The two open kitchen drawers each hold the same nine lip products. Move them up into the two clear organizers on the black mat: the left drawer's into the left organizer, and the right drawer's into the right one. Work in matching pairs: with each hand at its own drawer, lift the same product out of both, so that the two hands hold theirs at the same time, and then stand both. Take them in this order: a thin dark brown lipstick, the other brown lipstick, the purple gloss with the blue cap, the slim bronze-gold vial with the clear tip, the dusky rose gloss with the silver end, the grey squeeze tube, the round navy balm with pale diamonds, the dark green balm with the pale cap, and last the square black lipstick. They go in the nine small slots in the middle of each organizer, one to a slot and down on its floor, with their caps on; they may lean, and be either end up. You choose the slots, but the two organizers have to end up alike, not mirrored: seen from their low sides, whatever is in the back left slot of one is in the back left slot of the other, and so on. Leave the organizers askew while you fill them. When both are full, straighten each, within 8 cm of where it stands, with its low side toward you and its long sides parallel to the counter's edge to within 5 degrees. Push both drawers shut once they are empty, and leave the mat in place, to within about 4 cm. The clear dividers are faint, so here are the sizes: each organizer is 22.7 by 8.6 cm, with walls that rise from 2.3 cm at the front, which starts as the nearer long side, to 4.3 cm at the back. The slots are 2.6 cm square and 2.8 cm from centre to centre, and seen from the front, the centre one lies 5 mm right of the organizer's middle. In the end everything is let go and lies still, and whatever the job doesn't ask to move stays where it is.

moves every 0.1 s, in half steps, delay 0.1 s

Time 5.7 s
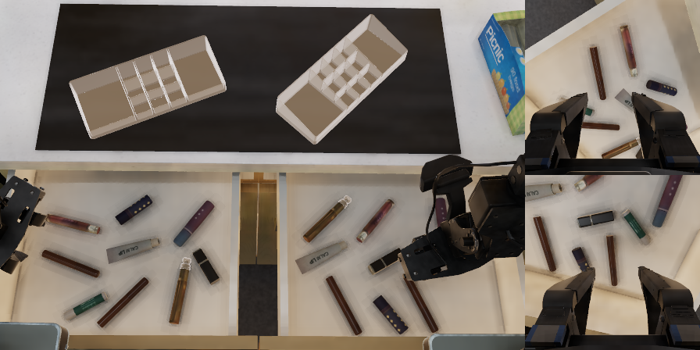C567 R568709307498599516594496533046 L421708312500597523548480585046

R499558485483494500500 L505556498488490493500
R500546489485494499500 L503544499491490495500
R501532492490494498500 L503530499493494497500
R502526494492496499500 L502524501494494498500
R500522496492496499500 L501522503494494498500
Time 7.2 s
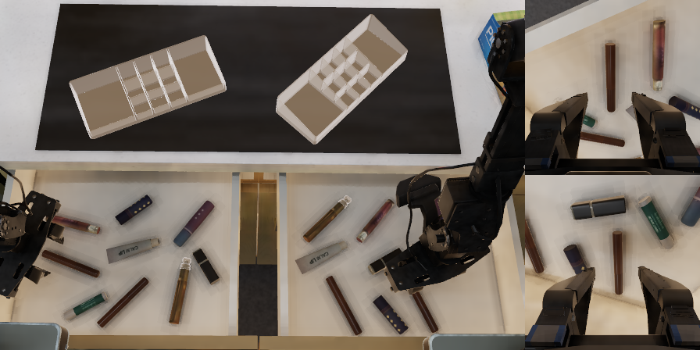C567 R568727304499600499592501538046 L422726311505599509538490592046

R503496499 L500496504
R501496503 L500496504
R500496504 L500496504
R500496504 L500496506
R500496504 L499496504
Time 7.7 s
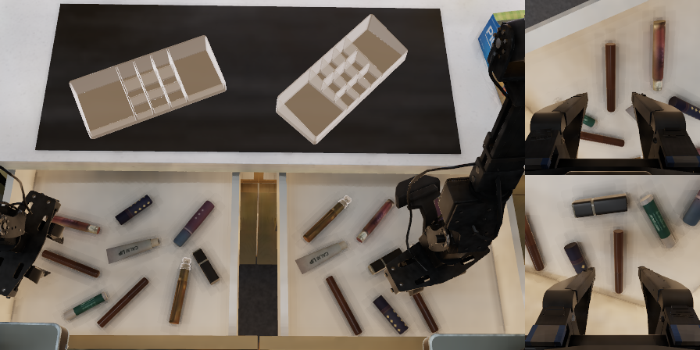C567 R568727303499600498592502539046 L422726311505599509537490592046

R500496506
hold
hold
hold
hold
R502524494498502499485 L502526501498498499484
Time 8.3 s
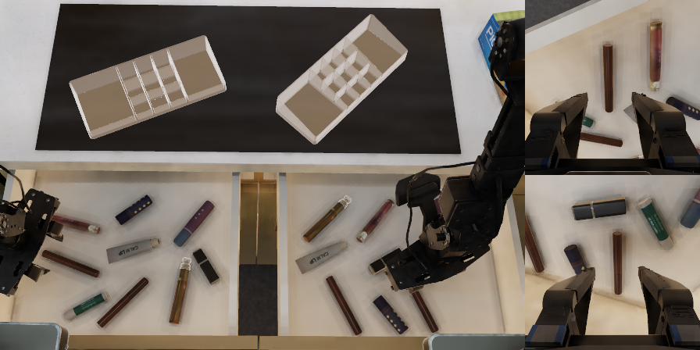C567 R568727304499600499592501539046 L422725312504599510537489592046

R502550494498500499485 L501552496498496499484
R500566494498500499490 L504564495496498499490
R500566496 L505564498
R501556498 L505552498
R500546496 L503544497
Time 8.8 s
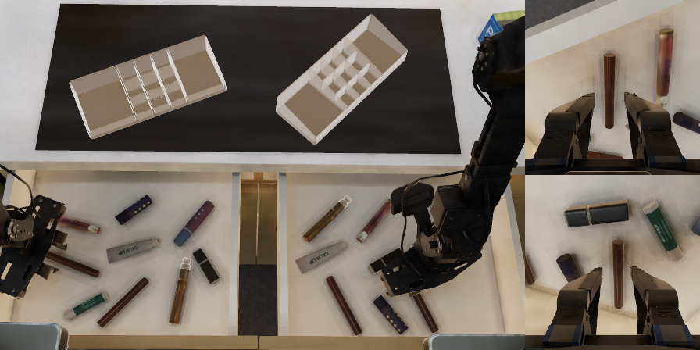C567 R568736304499600499592502540030 L422735312505599509536490593031

R500534496 L504532495
R500526496 L503524497
R500518496498502499485 L505516493500500500484
R500514496498502499485 L504512495500500500484
R500510496498502499492 L503508493498500499491
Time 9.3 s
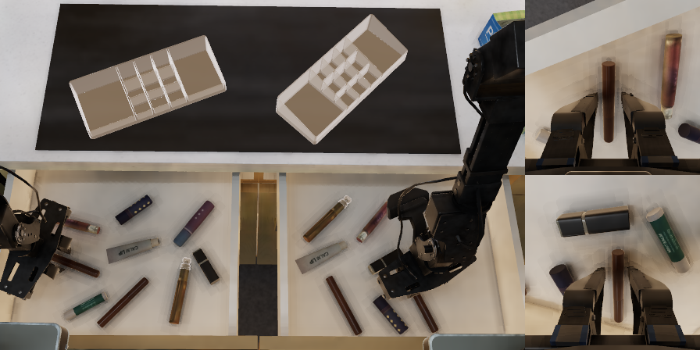C567 R568741304499600499592501539020 L422740313505599509536490593020

R500508494 L503506493
R501508492498500499491 L503506493498500499491
R500508494500500500491 L503506493498500499491
R500506496500500500495 L502506494500502500494
R500506494500500500495 L503506493498502499495
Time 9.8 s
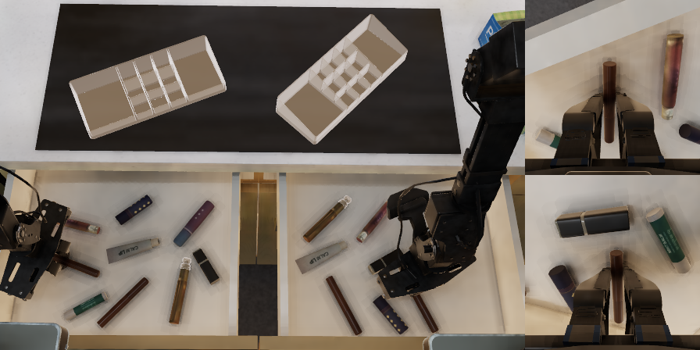C567 R568741304499600498592501539012 L422740313505599509535490593012

R500506496500500500495 L502506494498500499495
R500494496 L501494492
R500480496 L501480492
R500450496 L501450492
R499422502 L498422489
R499440504 L500442489
R500468500 L499472491
R499488497 L497490490
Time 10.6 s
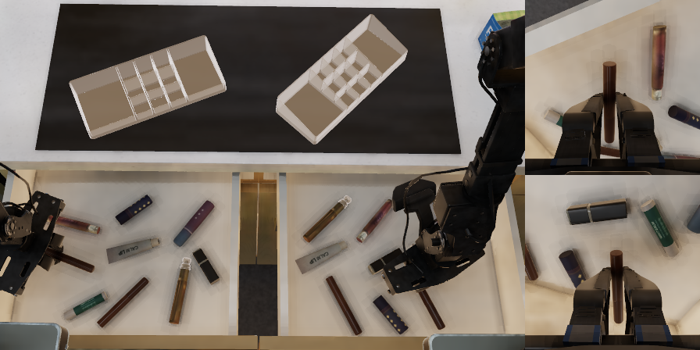C567 R568732304499600499592501539012 L423731313505599510536489593012

R499492497 L499494491
R501494498 L498496493
R500494500 L498496493
R500496500 L498496495
L497498497
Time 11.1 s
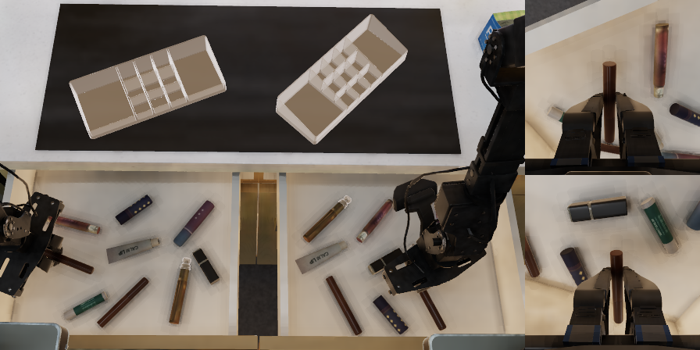C567 R568731303499600499592501539012 L423730312505599509536490593012

hold
hold
hold
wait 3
R490476522509498505490 L511478515510506508490
R480452542520494510490 L523456528518510513490
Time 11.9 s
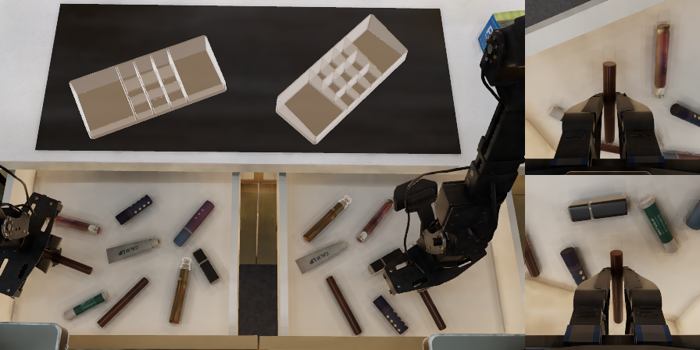C567 R568731303499600499592501539012 L422730312505600509536490593012

R467426569533488515490 L539430549528516521490
R462412577538486519490 L546418558533520526490
R458406582540484519490 L547412561535520526490
R456406586542486520490 L545412560535518526490
R459406585542486520490 L544412560537516527490
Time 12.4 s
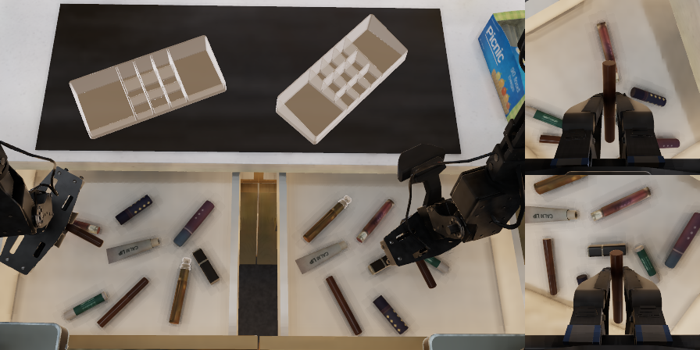C567 R560713319486596523588502547012 L430713322491595531550478584012

R458406587542486520490 L545412560537516527490
R460408588541486522490 L545414560536516529490
R458408589543486523490 L545416562536516529490
R458414587543486523490 L546420565536514529490
R456414588543486523490 L548420572536514529490
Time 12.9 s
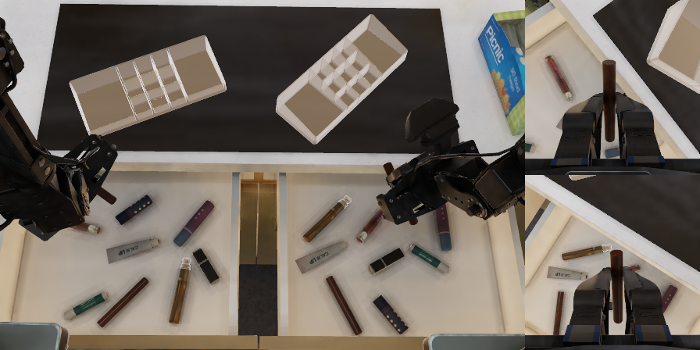C567 R551692336468582548583500556012 L439695335477580556566470569012

R456418592543486523490 L549424579538512530490
R455420601543486523490 L548426581538512530490
R458432598541488522490 L545438579534510528490
R459440589539488521490 L541444578533510526490
R468456573530490518490 L533460564526508521490
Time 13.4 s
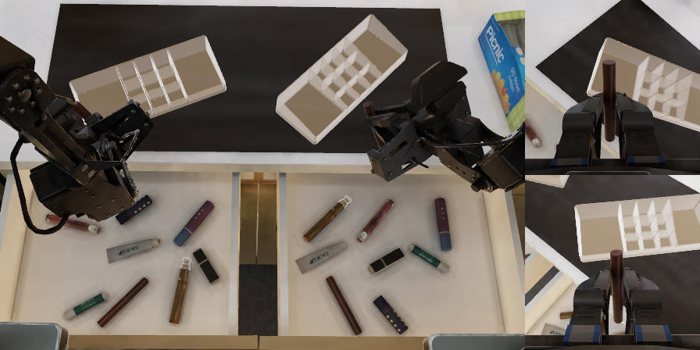C567 R541676353451559564577495564012 L447680350468557575578471555012

R467468571528490517490 L529470565524508522490
R463472576529490520490 L527474570524508526490
R464478566528490517490 L525478563523508524490
R461484562526490516490 L517484562522508521490
R458492554525490514490 L513490561520508520490
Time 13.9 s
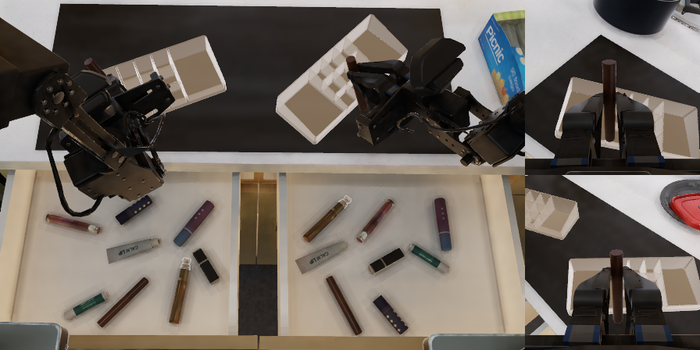C567 R534669366440538570573491568012 L450674362463538585585477547012

R457494550523490513490 L506492558518506520490
R462494543519490512490 L502494550515504516490
R472494534514494508490 L505494538513502511490
R478498530512496507490 L502496533512502509490
R477502526510496506490 L502500529510502508490
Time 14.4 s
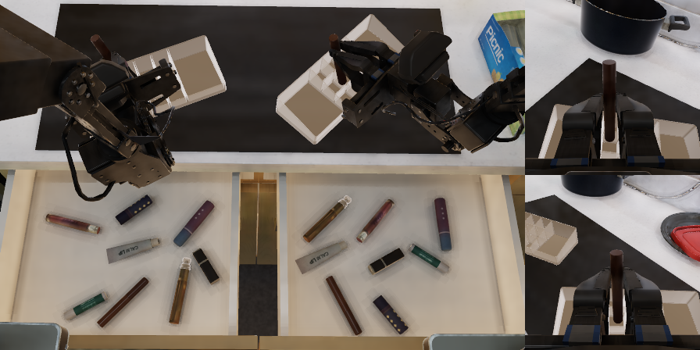C567 R529668374434525571570488570012 L451673371462525589589482542012

R478500524510496506490 L500500528508502507490
R479498522509496504490 L500500528508502507490
R479498522511496504490 L501498526508502507490
R480500520509496504490 L501500526508502507490
R481500521509496505490 L501498524508502507490
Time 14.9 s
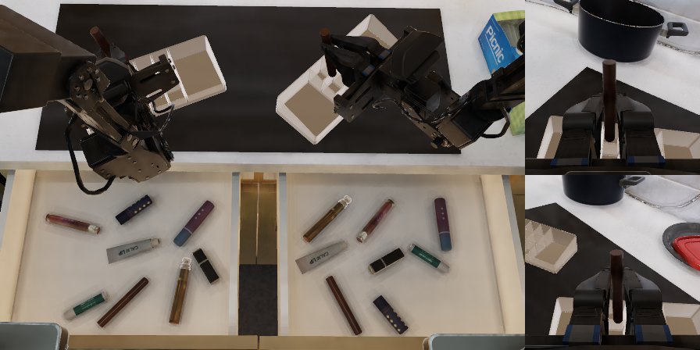C567 R526669376432520570569487571012 L449674374462520590590484541012

R487500517507498505490 L503496520507502505490
R489496513506498502490 L505496515
R492496510 L505496510
R492496510 L509496510
R492496510 L507496509
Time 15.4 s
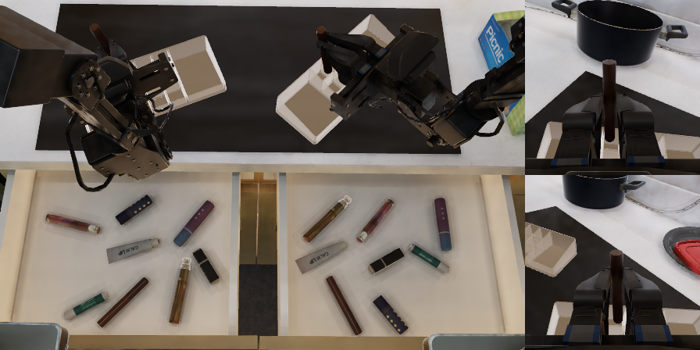C567 R525669378431518570569486571012 L449674376462517591590485540012

R492496510 L505496508
R493498506 L505498504
R494498504
hold
hold
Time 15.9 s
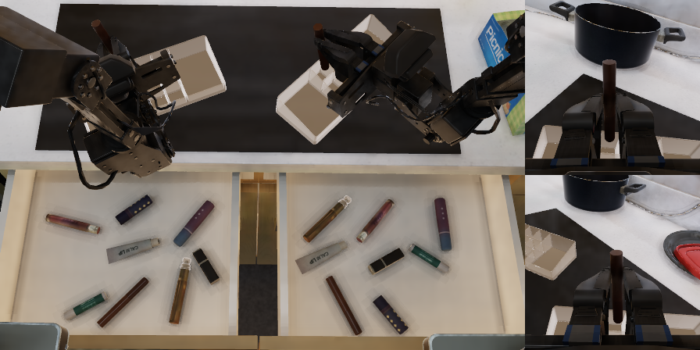C567 R524669379431517570569486571012 L449673378462516591591485540012

hold
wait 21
R498500499502498501490 L502504501
R496500499 L505508504
R497508501 L505512504
R496516500 L504518501
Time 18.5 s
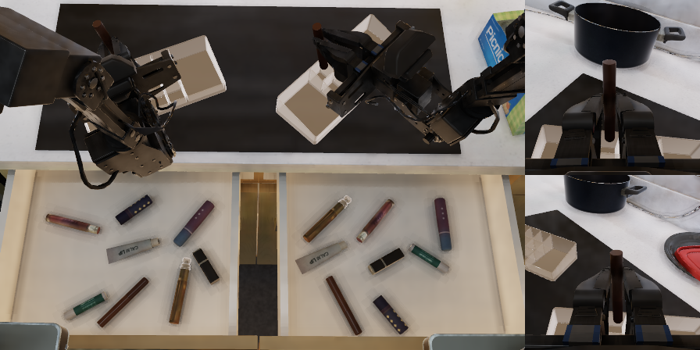C567 R523669379430516570568485572012 L450674378462516591591486540012

R497520501 L502518501
R499520502 L502522501
R502528501 L504524501
R502528501 L504524500
R502526501 L504522500
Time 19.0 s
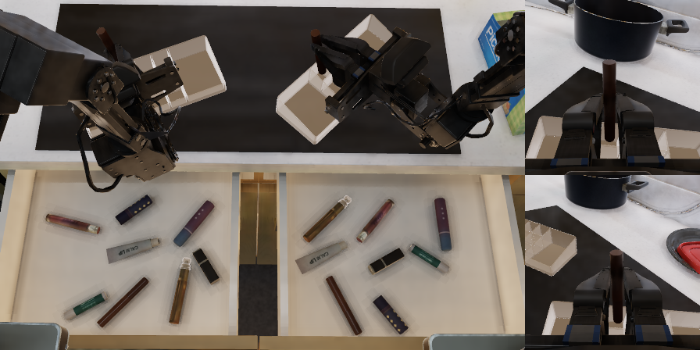C567 R523673379430516570568485572012 L450678378462516591591486540012

R502516501 L504514500
R502514501 L506510500
R504516501 L506512502
R502518501 L506516502
R504520501 L506514500
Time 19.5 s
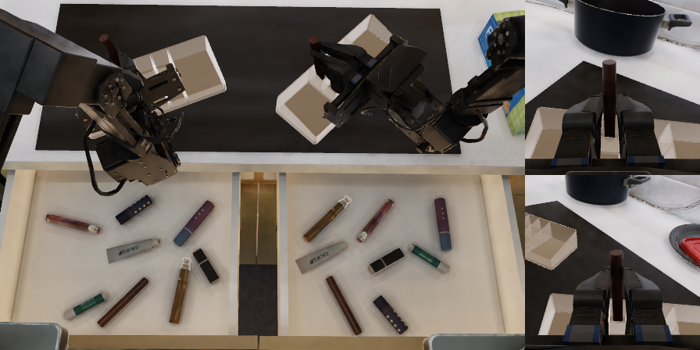C567 R523677379430516569568485572012 L450683378462516591591486540012

R503514503 L506510500
R504510501 L504506501
R504506501 L504502500
R506504502
R504504501
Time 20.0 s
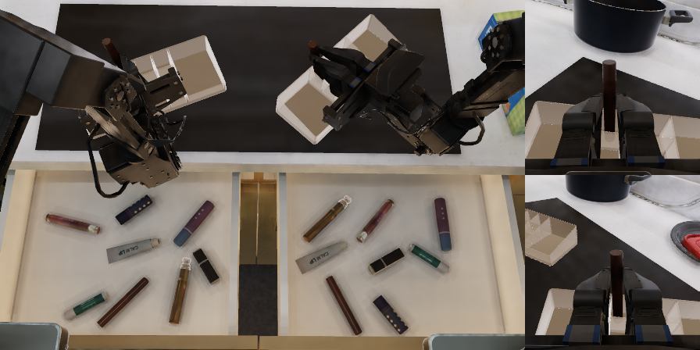C567 R523679379429515569568485572012 L450685378462516591591486540012

R504502501
R504502501
R504502500
hold
hold
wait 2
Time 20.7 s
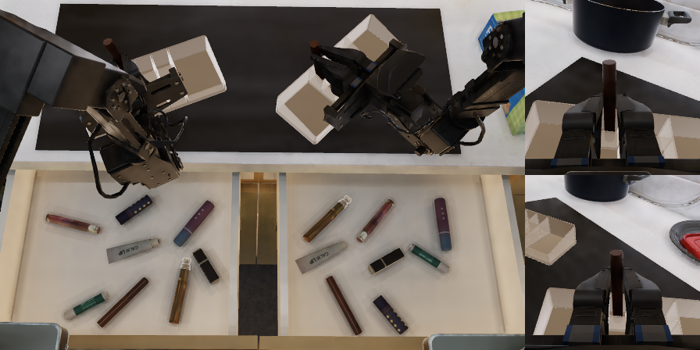C567 R523679379430515570568485572012 L451685378462516591591486540012

hold
hold
R498502499500498500514 L499500502500502500514
R498500499500500500507 L500500500500502500506
hold
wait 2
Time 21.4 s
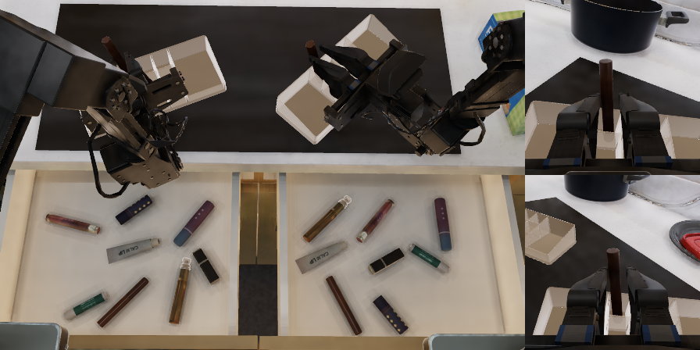C567 R523679379430515570568485572019 L451685378463516592591485539018

L496502499
hold
R511496489 L502498484
R520496476 L507494471
R537480460 L516482448
R548466452 L527466435
R537462469 L522468453
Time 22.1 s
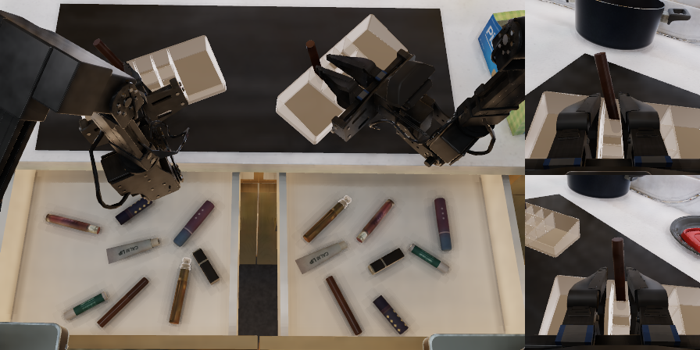C567 R526680375430516569568486572019 L451685374463516591591486540018

R520486458491502495500 L513490454486508503500
R510510442478504490500 L501510447474516507500
R504522427471504487527 L501518436464522510527
R501526423469506486527 L506520434462526511527
R500528421468504483516 L509522431460528510517
